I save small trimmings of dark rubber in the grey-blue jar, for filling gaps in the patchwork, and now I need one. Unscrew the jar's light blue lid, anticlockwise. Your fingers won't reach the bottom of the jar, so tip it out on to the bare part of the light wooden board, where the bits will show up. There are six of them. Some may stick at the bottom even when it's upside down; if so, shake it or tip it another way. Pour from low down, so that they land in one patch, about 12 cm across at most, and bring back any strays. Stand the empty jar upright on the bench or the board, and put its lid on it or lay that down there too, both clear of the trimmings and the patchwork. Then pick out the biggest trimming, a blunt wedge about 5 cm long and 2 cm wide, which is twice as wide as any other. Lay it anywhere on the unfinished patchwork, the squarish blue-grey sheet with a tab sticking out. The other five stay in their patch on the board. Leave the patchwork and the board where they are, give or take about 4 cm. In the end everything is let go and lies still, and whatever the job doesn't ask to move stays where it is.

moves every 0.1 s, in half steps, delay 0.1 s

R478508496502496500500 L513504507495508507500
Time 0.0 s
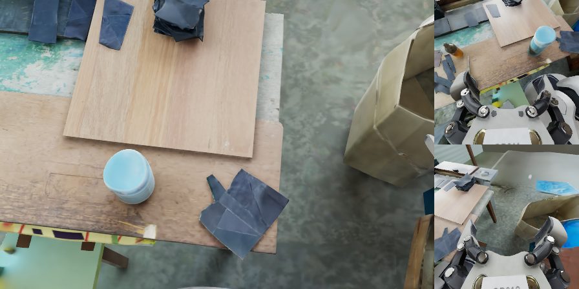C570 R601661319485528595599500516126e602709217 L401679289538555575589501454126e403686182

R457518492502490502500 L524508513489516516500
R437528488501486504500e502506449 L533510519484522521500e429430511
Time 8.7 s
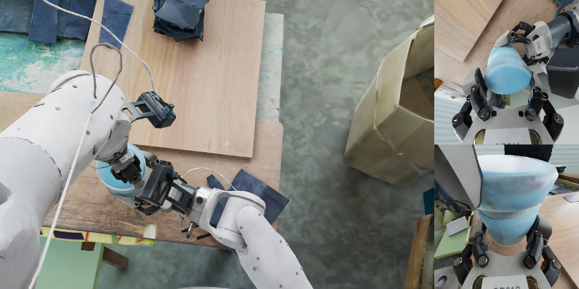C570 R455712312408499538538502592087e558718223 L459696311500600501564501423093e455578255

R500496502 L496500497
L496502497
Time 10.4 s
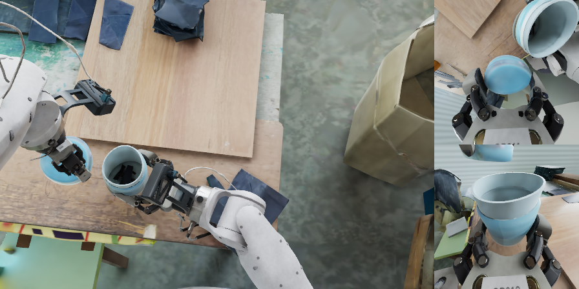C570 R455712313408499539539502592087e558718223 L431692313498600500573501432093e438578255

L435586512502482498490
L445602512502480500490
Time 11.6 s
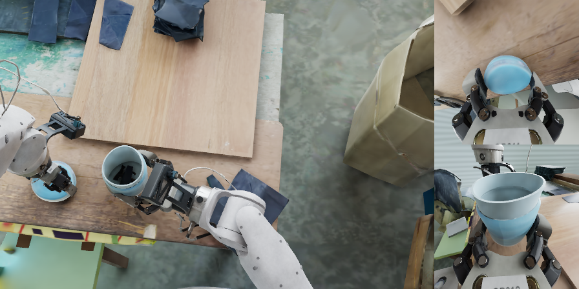C570 R455712313408499539539502592087e558718223 L415731313498600499585501447093e424601276

L504498513
L504498513
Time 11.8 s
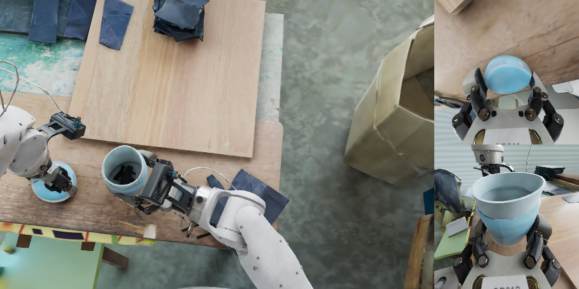C570 R455712313408499539539502592087e558718223 L415731313498600499585501447093e423601275

L504498513
L504498511
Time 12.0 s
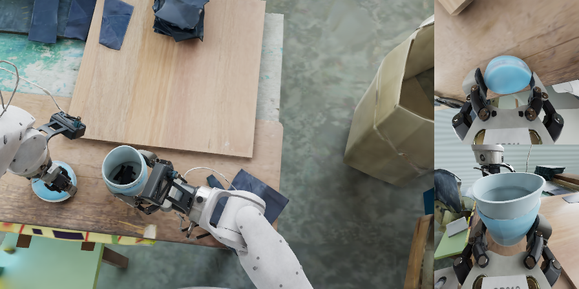C570 R455712313408499539539502592087e558718223 L416731313498600499585501447093e423601276

L502498509
L501498504
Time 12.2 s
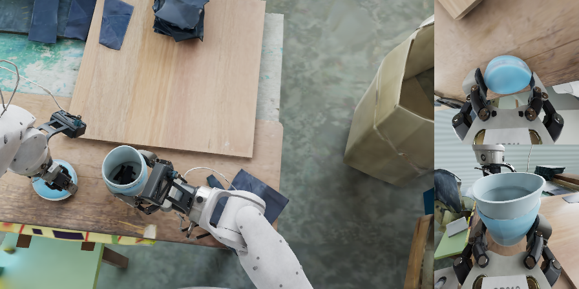C570 R455712313408499539539502592087e558718223 L416731314498600500585501447093e423601276

hold
hold
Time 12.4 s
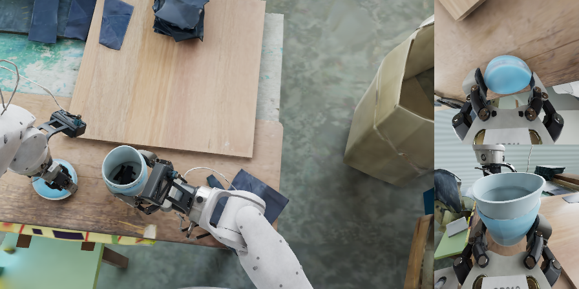C570 R455712313408499539539502592087e558718223 L416731314498600500585501447093e423601276

hold
R512494512505502495490 L500500500500498500514
R524488525512504492490 L500500500500498500505
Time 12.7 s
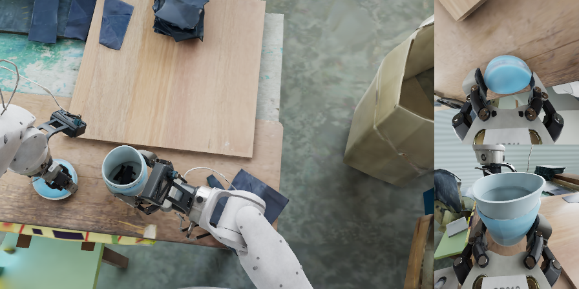C570 R456712313408500539539501592087e559718223 L416731314499600500585501448094e423601276

R533482549523506484490 L500500500500500500519
R536482566529508477490 L500500500500500500514
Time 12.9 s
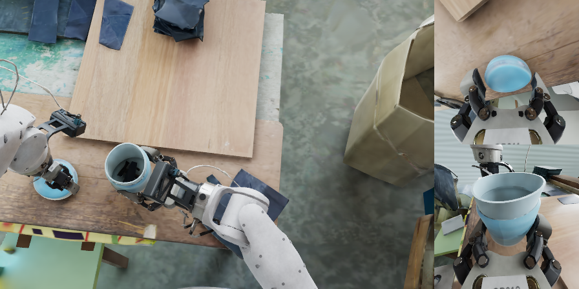C570 R459711317409502541540492591087e560717226 L416731314499600500585501448103e423601276

R535484584538508471490 L500488500500500500510
R530488596543506466490 L500476500
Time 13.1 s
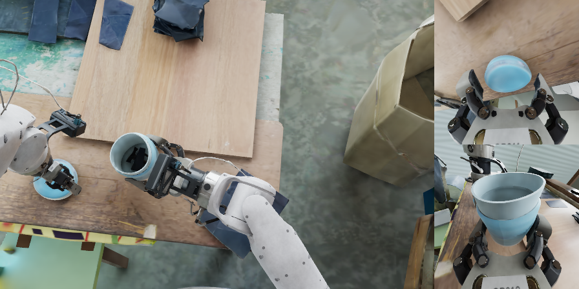C570 R462710325410505544541476588087e562715232 L416730315499600500585501448113e423600275

R528494605546504460490 L498456498
R525494611549504459490 L497442495
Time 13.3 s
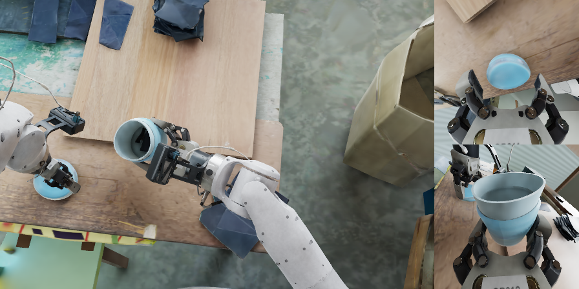C570 R465709335412510546537456581087e565711240 L416727314499600500585501448113e423598273

R525496613551504457490 L491438494500500500462
R525498611551504457490 L488440489500500500462e482462458
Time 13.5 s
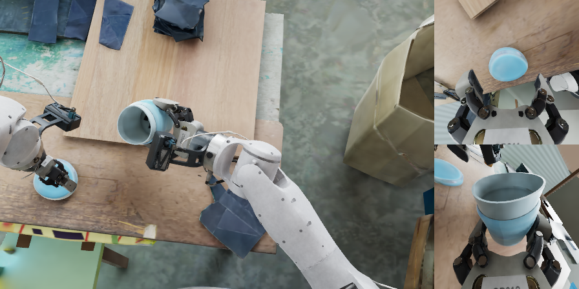C570 R467709346415515550530436571087e566705249 L415720314499600500585501448102e423594270

R523496602549502457490 L486452487500500500460e481470462
R517496593545502456490 L491462492500500498468
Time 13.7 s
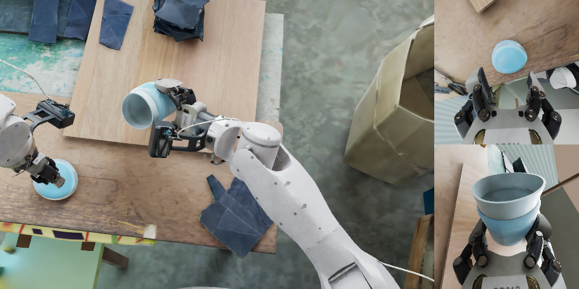C570 R470710357418519554520421558087e566699257 L414715313499600501585501448071e421591266

R504492572543500455490 L493480493500500500480
R498492555541498455490 L497494495500500500492
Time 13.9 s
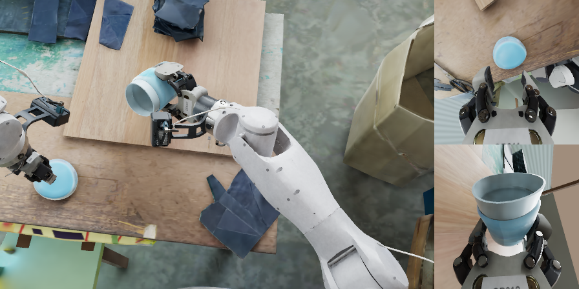C570 R471710365421523557506410544087e565693262 L413712313499600501585501448052e421589264

R489490535540496453490 L499502496
R485488526538496452490
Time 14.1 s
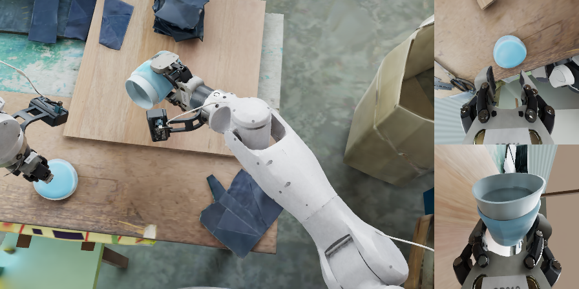C570 R470710368425528560489406531087e564688265 L413712313499600501585501448052e421589264

R480486517535494456490
R481488513532494459490
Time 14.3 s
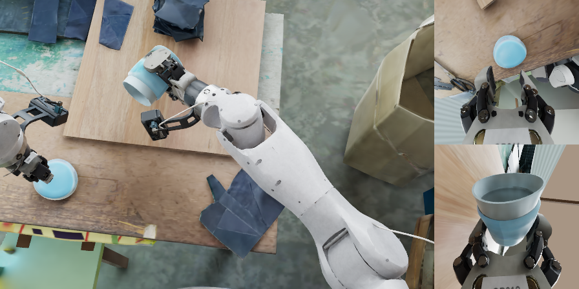C570 R469709370428531562477405521087e563685267 L413712313499600501585501448052e421589264

R484492507526494462490
R484494501521492465490
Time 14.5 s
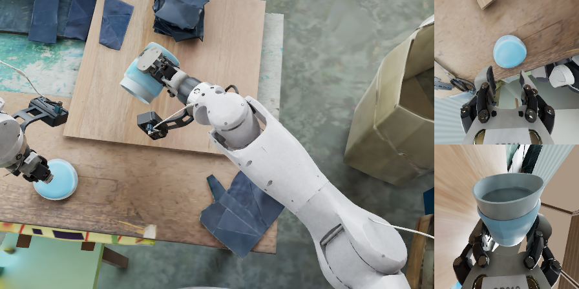C570 R467709371432536564460409509087e561681269 L413712312499600500585501448052e421589264

R484492497520490469490
R485494495518490473490
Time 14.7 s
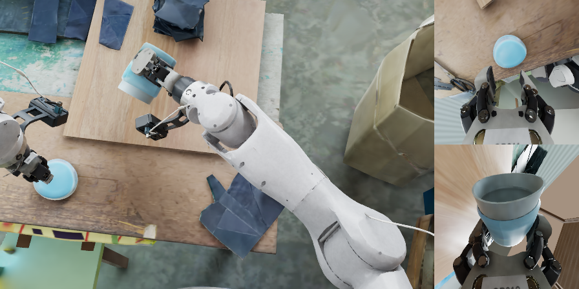C570 R466709371434539564449414501087e560679270 L413712312499600500585501448052e421589264

R485496493515490474490
R485494491517490477490
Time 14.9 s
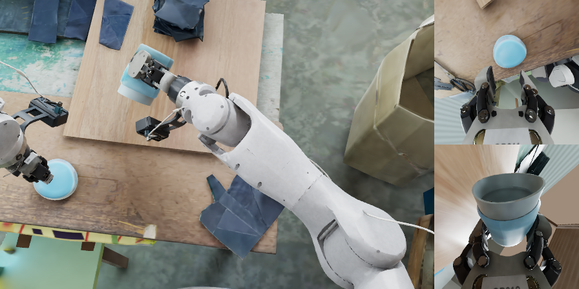C570 R464709370436542564441419495087e560677271 L413712312499600500585501448052e421589264

R489492492516490481490
R489490492514490482490
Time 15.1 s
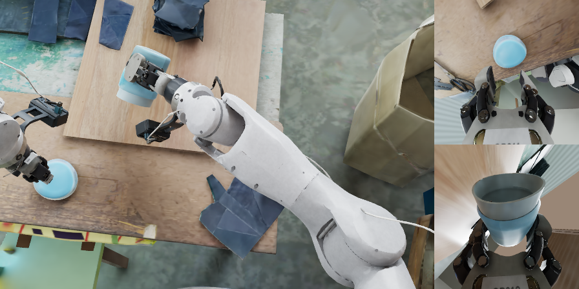C570 R463709369437543564436424488087e559675272 L413712312499600500585501448052e421589264

R493488493514490482490
R494488491515490485490
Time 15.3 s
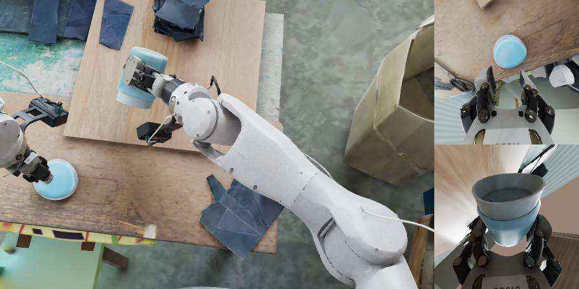C570 R462708368437545564432429483087e560674273 L413712312499600500585501448052e421589264

R498490489515488485490
R502492490515488485490
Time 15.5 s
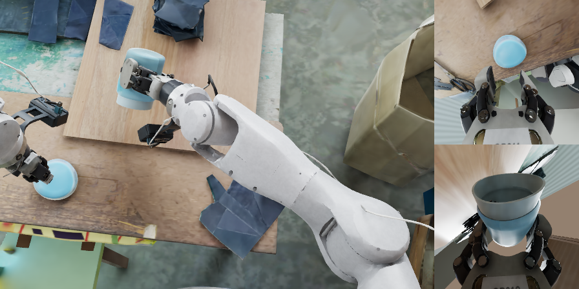C570 R462708367437545564429434476087e561672273 L413712312499600500585501448052e421589264

R502490490517490485490
R500490488517490485490
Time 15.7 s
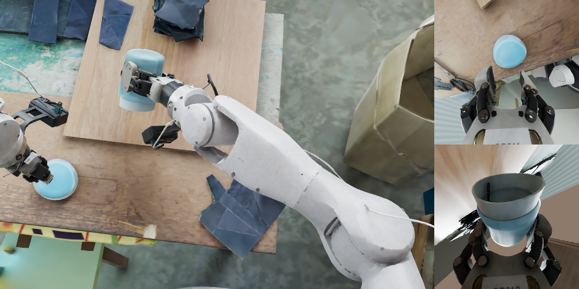C570 R462707366437545564427438472087e562671273 L413712312499600500585501448052e421589264

R503490486515490485490e518470510
R506490489515490485490e520464510
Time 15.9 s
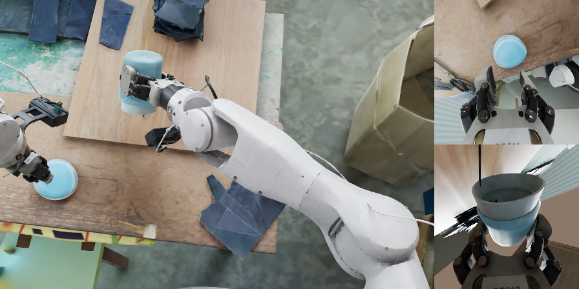C570 R462707364438545564425444466087e563670274 L413712312499600500585501448052e421589264

R506490489518488483490
R507490487520488483490
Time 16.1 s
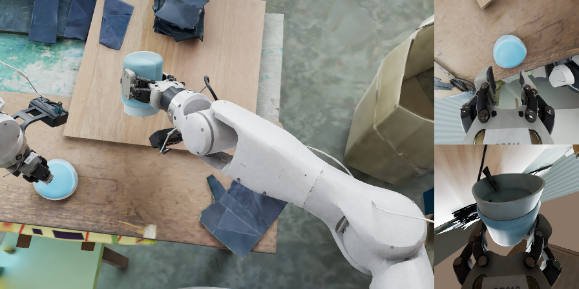C570 R463706363438545564423450460087e565667275 L413712312499600500585501448052e421589264

R507488487519488485490
R507488487517488485490
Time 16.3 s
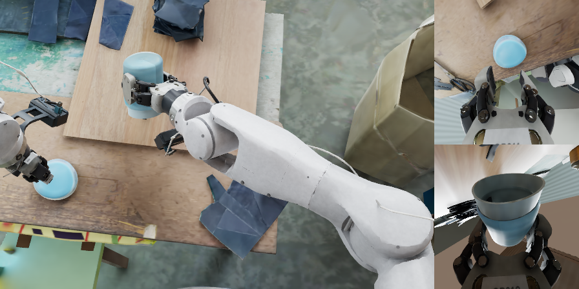C570 R464706361438544564422460452087e568664275 L413712312499600500585501448052e421589264

R506488489519488485490e513454509
R506488489521488484490e511448508
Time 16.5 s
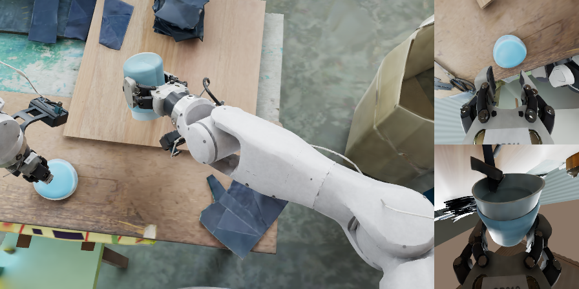C570 R464705360437543564422466447087e569661276 L413712312499600500585501448052e421589264

R513488496524488482490
R513486498523488484490
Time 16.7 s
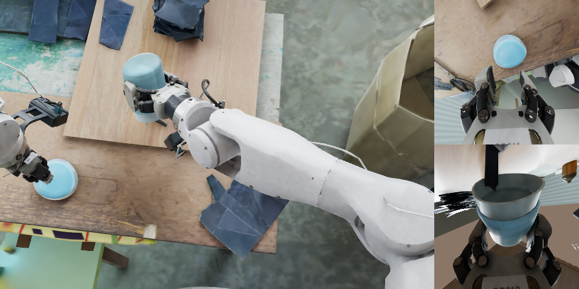C570 R465704360437542565423474442087e570658276 L413712312499600500585501448052e421589264

R512486502523490484490
R510486502523488486490e497450504
